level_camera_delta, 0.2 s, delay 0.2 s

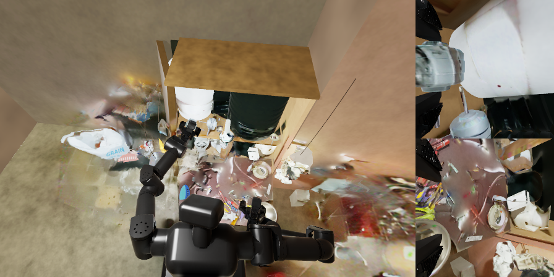R 289 1363 437, 19 67 72, 97 -1 -25, 82. L -110 1220 949, 12 41 90, 92 29 -25, 76. Camera 1547, 0 83 56, 100 -1 0

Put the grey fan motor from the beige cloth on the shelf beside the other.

R500500500500500500501 L505498516504500499459
